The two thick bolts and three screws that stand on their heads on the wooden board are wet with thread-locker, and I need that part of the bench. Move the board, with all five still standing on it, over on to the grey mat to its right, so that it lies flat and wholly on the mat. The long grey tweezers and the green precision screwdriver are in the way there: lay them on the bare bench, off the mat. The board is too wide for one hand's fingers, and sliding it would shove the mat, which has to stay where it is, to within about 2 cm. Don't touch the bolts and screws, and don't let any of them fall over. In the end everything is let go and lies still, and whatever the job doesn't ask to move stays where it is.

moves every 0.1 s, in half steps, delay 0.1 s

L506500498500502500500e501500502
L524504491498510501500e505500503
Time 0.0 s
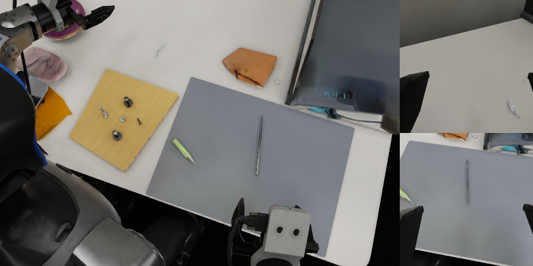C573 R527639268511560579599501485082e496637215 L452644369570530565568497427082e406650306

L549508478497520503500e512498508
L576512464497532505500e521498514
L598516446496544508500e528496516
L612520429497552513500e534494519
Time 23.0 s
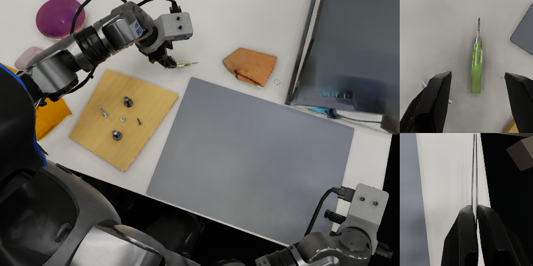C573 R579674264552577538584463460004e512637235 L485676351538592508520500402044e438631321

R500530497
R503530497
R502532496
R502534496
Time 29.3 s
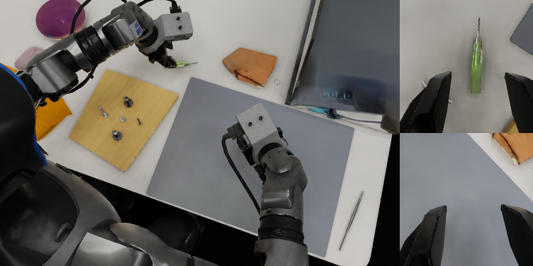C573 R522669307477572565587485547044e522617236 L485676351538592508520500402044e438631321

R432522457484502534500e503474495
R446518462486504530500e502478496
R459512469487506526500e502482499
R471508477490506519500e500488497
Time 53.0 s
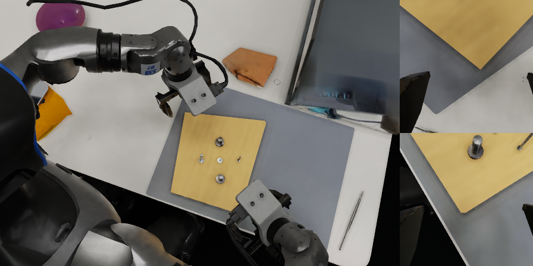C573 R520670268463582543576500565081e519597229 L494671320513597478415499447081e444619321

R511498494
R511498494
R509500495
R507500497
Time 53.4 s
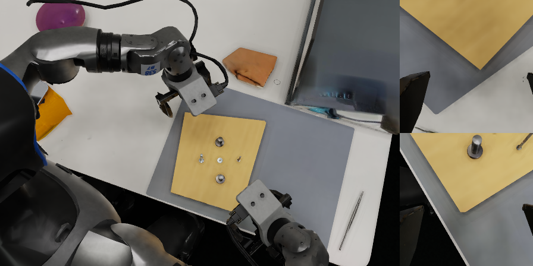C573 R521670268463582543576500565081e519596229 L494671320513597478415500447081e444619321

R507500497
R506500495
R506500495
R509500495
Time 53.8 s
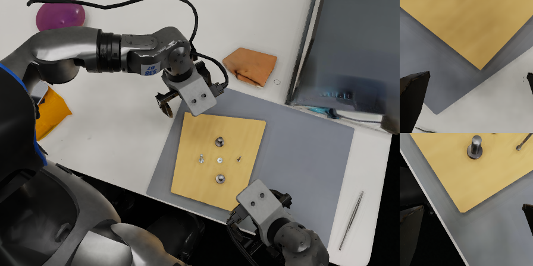C573 R521670268463582543576500565081e519596229 L494671320513597478415500448081e444619321

R509500495
R508500494
R506500495
R506500495
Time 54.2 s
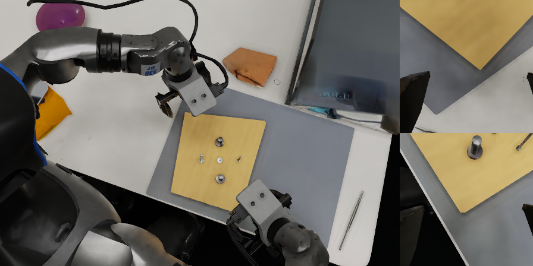C573 R521670268463582543576500565081e519596229 L494671320513597478415500448081e444619321

R508500494
R509500495
R509500495
R508500494
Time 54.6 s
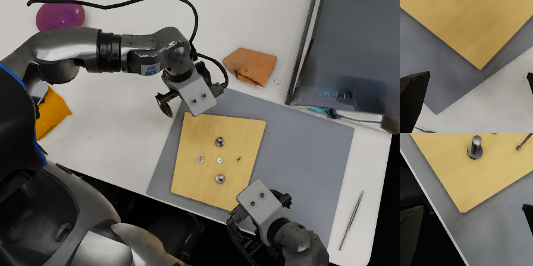C573 R521670268463582543576500565081e519596229 L494671320513597478415500448081e444619321

R509500495
R509500495
R506500495
R507500497
R509500495
R509500495
done
